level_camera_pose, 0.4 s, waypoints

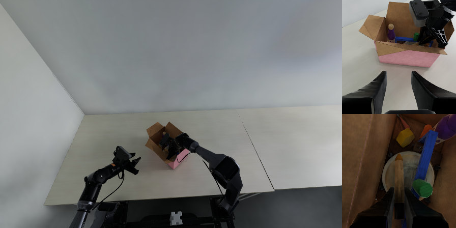R 19 863 391, -23 96 15, 50 -1 86, 13. L -181 733 293, 49 61 62, 79 0 -62, 36. Camera 987, 1 77 64, 100 -2 0
R505716348477596515550499586013 L455683323549561562579500438036

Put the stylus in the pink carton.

R505716346477597513549500587008
